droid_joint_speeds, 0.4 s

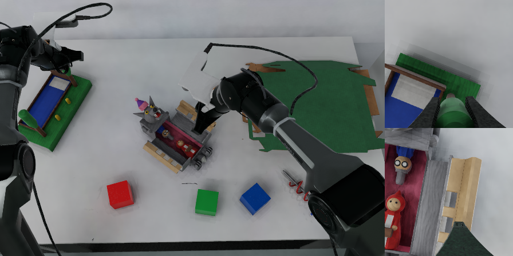R joints 33 114 -91 10 49 -36, 385 -13 115, 26 34 -90, 88 -48 7, 0. L joints 6 119 -106 -7 56 7, 516 338 132, 41 2 -91, 4 -100 0, 22. Camera 4 -3 850, 42 1 -91, 0 -100 -1

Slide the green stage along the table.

[0.00, 0.00, 0.00, 0.00, 0.00, 0.00, 1.00, 0.00, 0.00, 0.00, 0.00, 0.00, -0.01, 0.55]
